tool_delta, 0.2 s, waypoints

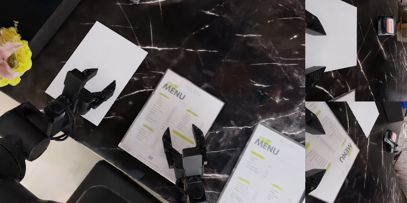R 85 1112 158, -10 54 83, 99 0 12, 69. L -150 1122 321, 45 63 63, 82 -1 -57, 63. Camera 1172, 0 98 21, 100 0 0

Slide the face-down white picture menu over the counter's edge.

R500500500500500500502 L495480494506499497506
